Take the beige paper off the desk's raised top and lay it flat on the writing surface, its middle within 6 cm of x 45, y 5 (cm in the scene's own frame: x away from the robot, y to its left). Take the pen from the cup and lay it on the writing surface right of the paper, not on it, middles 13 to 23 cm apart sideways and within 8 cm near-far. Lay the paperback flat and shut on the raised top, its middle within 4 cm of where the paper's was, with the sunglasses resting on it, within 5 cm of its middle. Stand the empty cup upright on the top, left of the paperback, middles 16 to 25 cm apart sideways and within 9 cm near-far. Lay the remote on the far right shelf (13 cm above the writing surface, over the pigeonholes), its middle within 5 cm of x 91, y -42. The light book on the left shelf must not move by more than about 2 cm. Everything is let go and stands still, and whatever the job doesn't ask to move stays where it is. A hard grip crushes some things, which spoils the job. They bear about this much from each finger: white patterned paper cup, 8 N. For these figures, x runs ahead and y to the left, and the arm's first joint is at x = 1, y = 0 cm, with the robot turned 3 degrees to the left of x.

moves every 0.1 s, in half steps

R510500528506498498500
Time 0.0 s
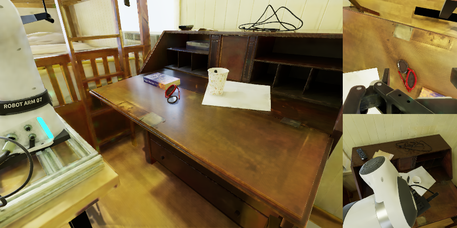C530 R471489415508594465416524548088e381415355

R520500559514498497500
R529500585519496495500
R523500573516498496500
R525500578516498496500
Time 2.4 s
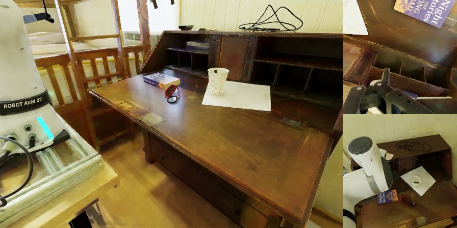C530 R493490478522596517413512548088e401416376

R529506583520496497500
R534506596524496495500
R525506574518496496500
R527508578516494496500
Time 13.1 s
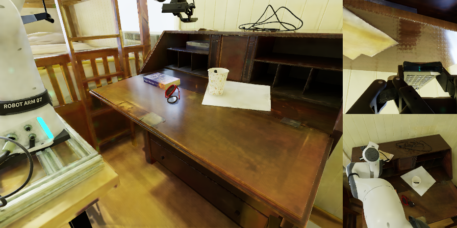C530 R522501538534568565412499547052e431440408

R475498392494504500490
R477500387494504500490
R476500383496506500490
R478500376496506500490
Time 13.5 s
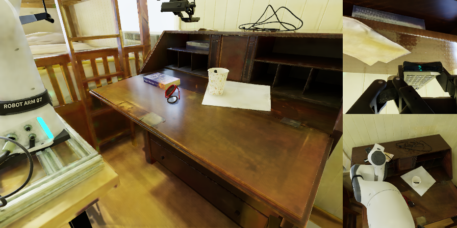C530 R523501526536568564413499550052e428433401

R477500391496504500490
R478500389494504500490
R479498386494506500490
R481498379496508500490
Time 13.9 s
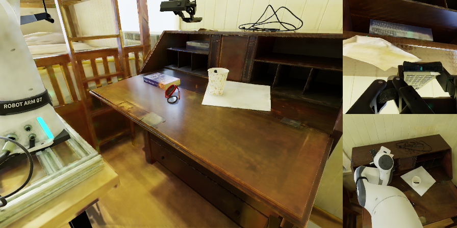C530 R523501515537568563415498553052e425429395

R480498394496506500490
R479498392496506500490
R480498388495506498490
R483498380495508498490
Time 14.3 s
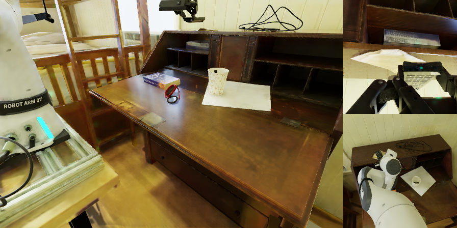C530 R524501501540568561417498556052e421424389

R483498397495506498490
R487500396495508498490
R491502395496510500490
R494504387496512500490
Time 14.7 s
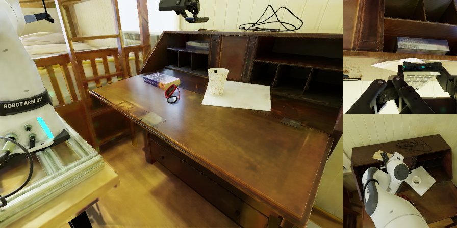C530 R526502489543568559420498560052e417421384

R491502407496508500490
R496504408495510498490
R499506406497512499490
R507510397497514499490
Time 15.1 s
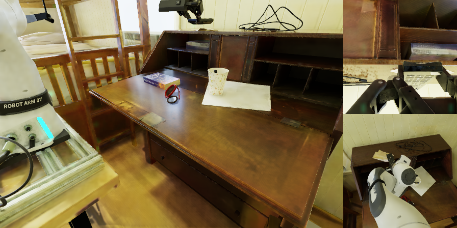C530 R528503477547569556424498565052e414420382

R515516392497516499490
R522518392496518500490
R524518393496518500490
R531522399497520499490
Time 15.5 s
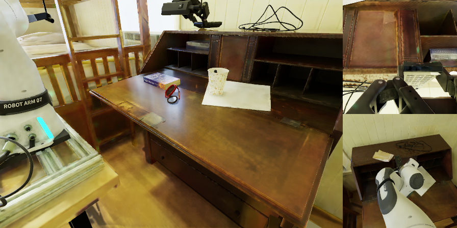C530 R534507464552569551431499572052e414419380

R534524402497522499490
R538526407497522499490
R526522433497516499490
R533528439497518499490
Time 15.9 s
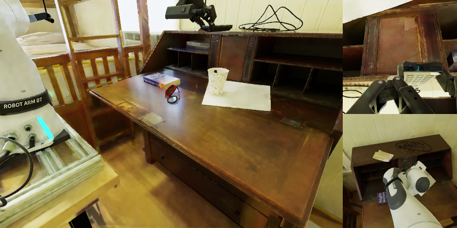C530 R540510452557569545439499579052e416420379

R542532440497520499490
R552538434498524501490
R546532445500520500490
R551532447500520500490
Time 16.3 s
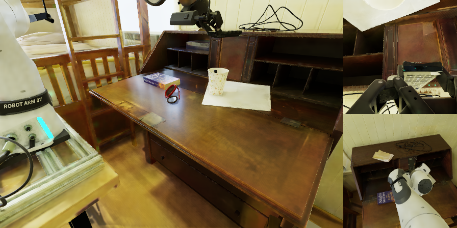C530 R546516443561570537448500585052e420421380

R556530449500522500490
R565532444502524499490
R555526454502520499490
R556528456502520499490
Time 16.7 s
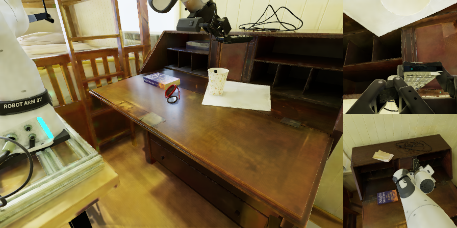C530 R554521435565570531457500590052e426424381

R561530452500522500490
R569532445499524498490
R556524460499520498490
R562526466499516498490
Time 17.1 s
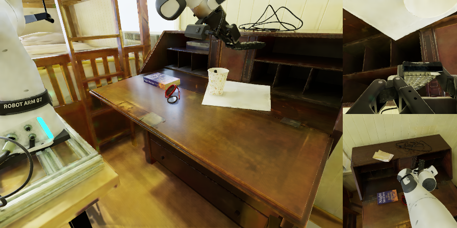C530 R562526427567570524467500594052e431428384

R570526470499514498490
R578526469499514498490
R591526475499508498490
R597528485
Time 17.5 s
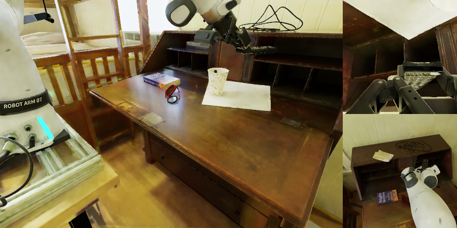C530 R572530422570569519474501596052e438433387

R594526495
R599522508503492501490
R602518517503486501490
R607514524503482501490
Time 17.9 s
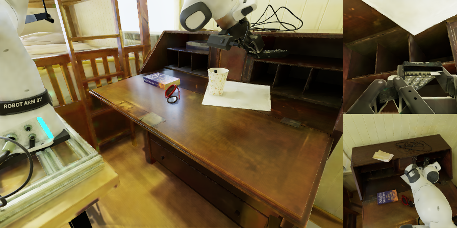C530 R584534422569569521471500596052e446441389

R609510530501476502490
R608510537500474500490
R604508540500472500490
R585506534500476500490
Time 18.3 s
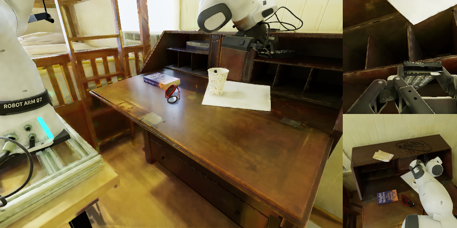C530 R598535426566569528462499592052e454451388

R576508532498478501490
R566510529497480499490
R558510530497482499490
R550510526498484501490
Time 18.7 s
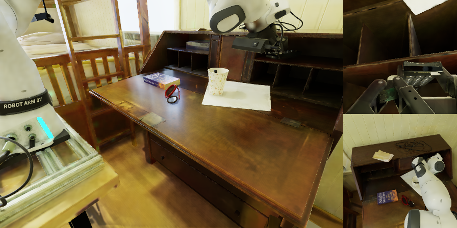C530 R607537430565569533456499590052e460459388

R543508523498486501490
R532504516498488501490
R524506512498490501490
R518508513498492501490
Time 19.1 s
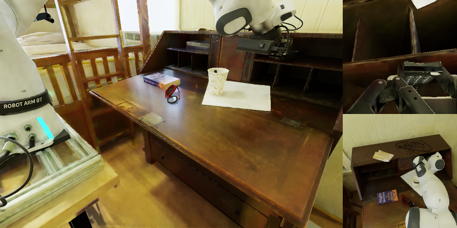C530 R611538432564568535453500588052e463465388

R516510513499492503490
R514512514497492503490
R513514512497492503490
R510510509497494503490
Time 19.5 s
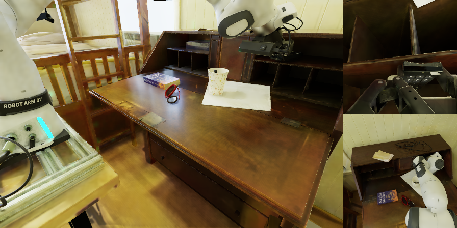C530 R613540433564568536452500587052e464469388

R507506506497496503490
R503502503
hold
R499500503498496505490
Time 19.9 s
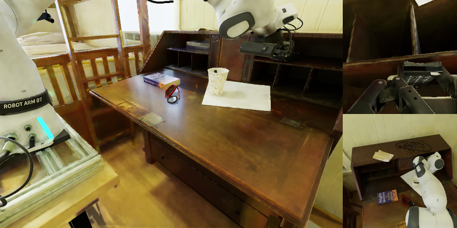C530 R614540434564568536451500587052e464471388

R496502501498496505490
hold
hold
hold
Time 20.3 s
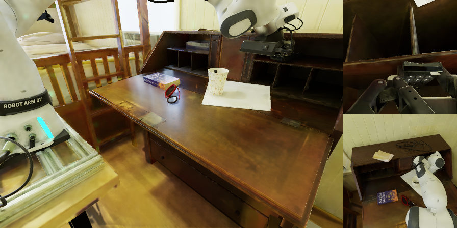C530 R614540434563569536450500587052e464471388

hold
hold
hold
R498504501500500500514
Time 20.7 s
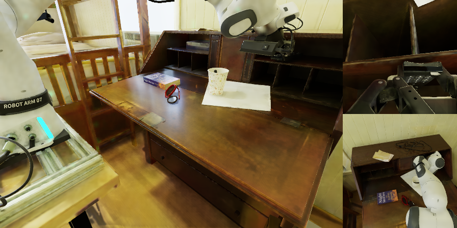C530 R614540434562569536450500587052e464471388

R498504501500500500512
R498504501500500500512
R498502501500500500507
hold
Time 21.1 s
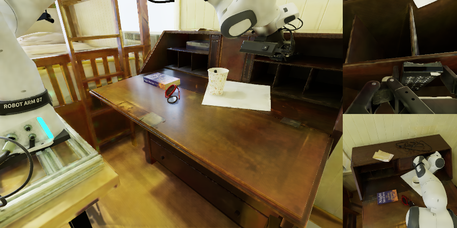C530 R614540434562569536450500587064e464471388

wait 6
R492496496
R487492494
R471486485
R457480475
R434476460
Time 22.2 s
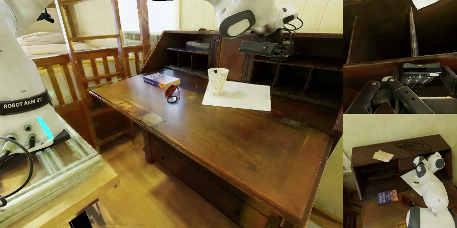C530 R612540433563569536450500587064e464468387

R414472451
R418476456
R403480468487492511462
R392484480478486521462
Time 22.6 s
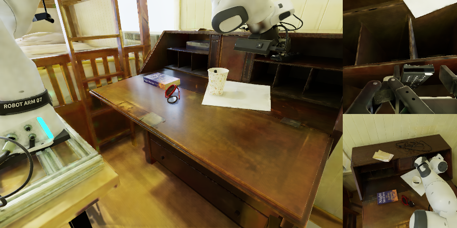C530 R604538428561570536449500586057e460457383

R381488489470480528465
R376486488468480533474
R375486485466480536484
R376488482466480536493
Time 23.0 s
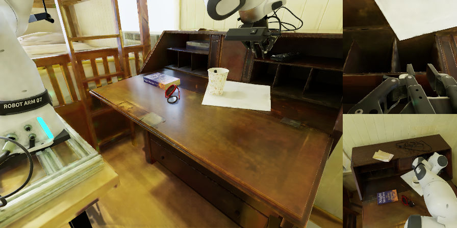C530 R589537429545584530438505578026e452447386

R380490482466480534500
R385494483466482534500
R391496487468482533500
R394496490468480533500
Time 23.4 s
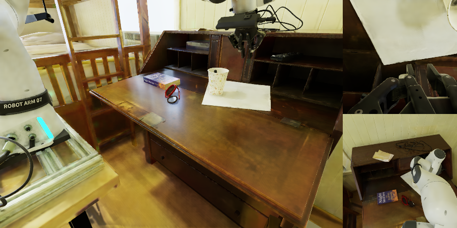C530 R574537428526595519428506569026e447441388

R398496491467480531500
R403496491469480531500
R434492495478486521500
R444492497479488518500
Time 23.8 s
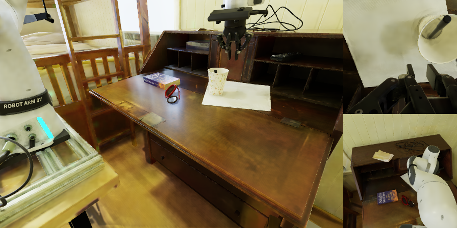C530 R560539427510599506421504561026e444439389

R452492497480488516500
R452492498480488516500
R468490501485492512500
R474488503486494509500
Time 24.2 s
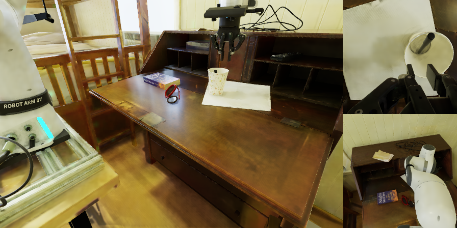C530 R553539426502600499417502556026e443439391

R479488501488494509500
R482490503490494508500
R484492504490494508500
R487492505491494505500
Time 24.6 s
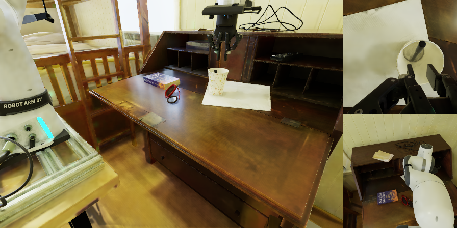C530 R549539426496600493415500553026e442439391

R489494504491494505500
R489494506491494505500
R494494507493494505500
R500494506494496502500
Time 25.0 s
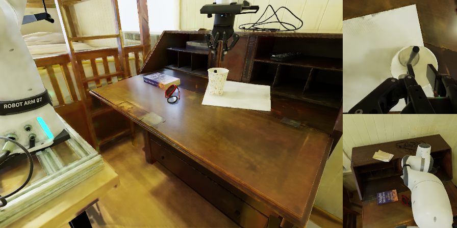C530 R546539425493599490414499551026e442439392

R507496506
R509496507
R511496507
R511496507
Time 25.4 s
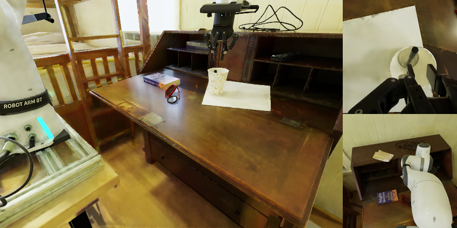C530 R546538426493599489414499551026e442439392

R509498507
R507500506
R505500502
hold
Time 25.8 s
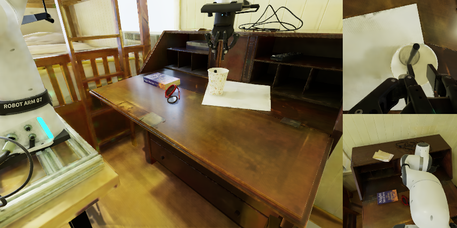C530 R547538427493599488414500551026e443440393

hold
hold
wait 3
R492530496
R489558493500502500500
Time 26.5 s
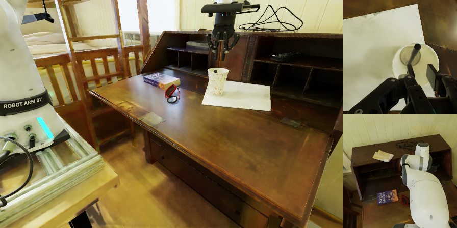C530 R547539426493599487414500551026e443441394

R489560493
R491572493502504499500
R493574494503504497500
R495566498505504496500
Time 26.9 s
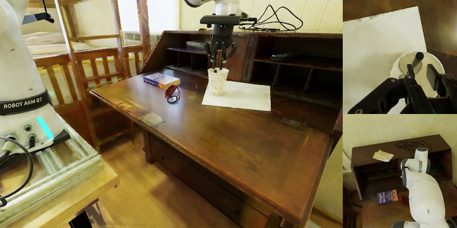C530 R545549424491599486414499551026e445443395

R495560498505506496500
R496542501505506496500
R497530503507506495500
R498516507507506495500
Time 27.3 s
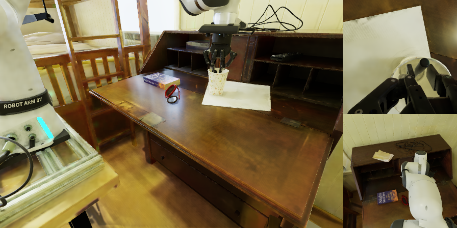C530 R545555423491598485414500551026e446444395

R498510507507506495500
R498506507507506495474
R498506507507506495474
R498506507507506495476
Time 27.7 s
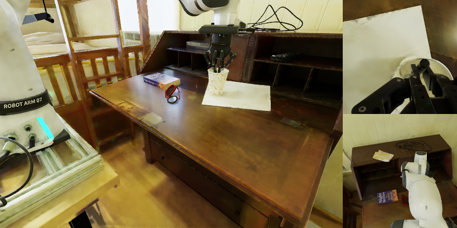C530 R545555423491599485414500551013e446444395

R498506507507506495485
R496506506506504498488
R495504504506504498488
R495504504504502499488
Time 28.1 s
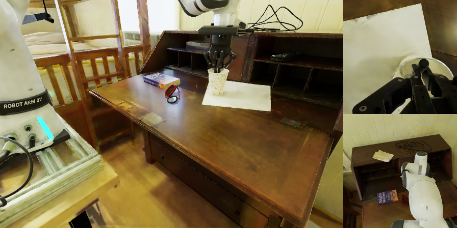C530 R545555423493599487415501553012e445444395

R495504504
R495504504
R496502506
R496502506
